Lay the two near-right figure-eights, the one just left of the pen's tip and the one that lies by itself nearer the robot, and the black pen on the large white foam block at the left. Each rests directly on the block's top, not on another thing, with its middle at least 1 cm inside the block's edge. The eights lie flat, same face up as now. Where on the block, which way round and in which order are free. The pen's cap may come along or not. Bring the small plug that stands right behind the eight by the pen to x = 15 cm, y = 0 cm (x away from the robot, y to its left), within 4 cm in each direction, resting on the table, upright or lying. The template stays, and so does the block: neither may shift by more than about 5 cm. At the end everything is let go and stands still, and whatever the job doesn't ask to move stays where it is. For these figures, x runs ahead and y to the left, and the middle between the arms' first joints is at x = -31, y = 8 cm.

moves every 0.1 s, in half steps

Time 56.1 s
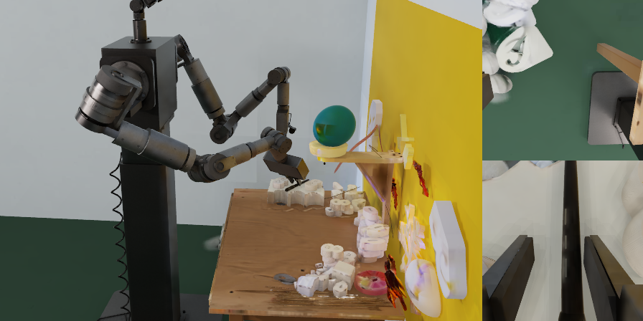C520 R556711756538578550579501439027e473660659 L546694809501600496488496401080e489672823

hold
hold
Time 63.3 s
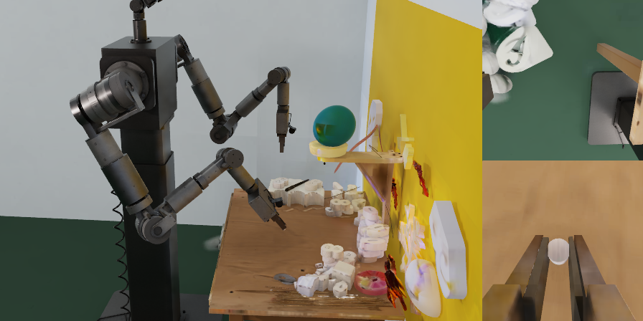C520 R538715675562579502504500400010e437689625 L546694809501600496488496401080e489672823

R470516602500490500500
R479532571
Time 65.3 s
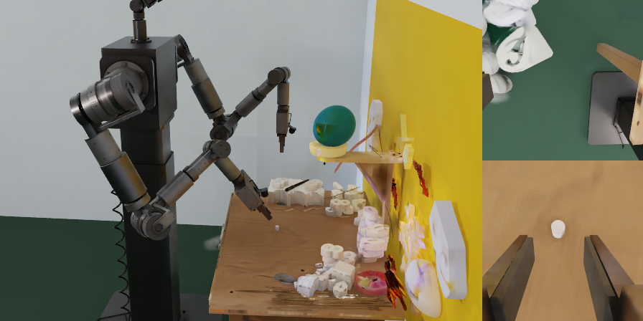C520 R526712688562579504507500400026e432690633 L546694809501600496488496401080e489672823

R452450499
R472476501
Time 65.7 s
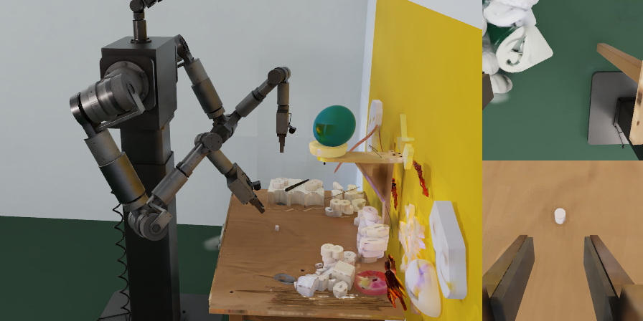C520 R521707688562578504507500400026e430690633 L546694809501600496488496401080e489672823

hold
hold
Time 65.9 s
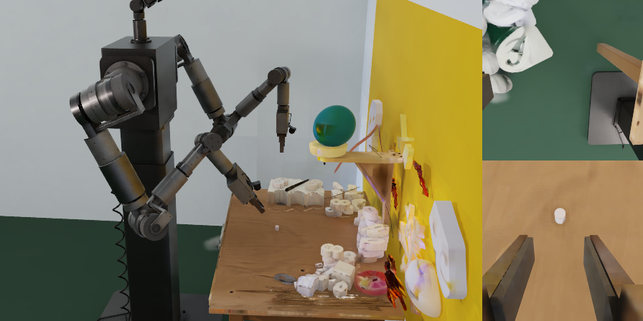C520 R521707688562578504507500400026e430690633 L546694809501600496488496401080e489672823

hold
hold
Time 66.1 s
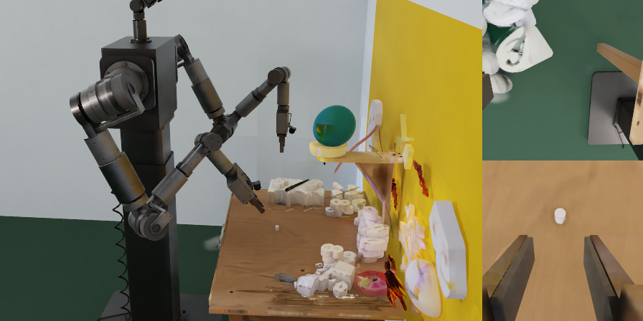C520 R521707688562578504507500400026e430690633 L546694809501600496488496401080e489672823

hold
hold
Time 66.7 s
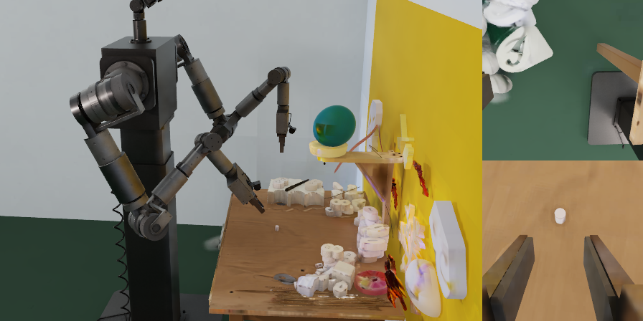C520 R521707688562578504507500400026e430690633 L546694809501600496488496401080e489672823

done
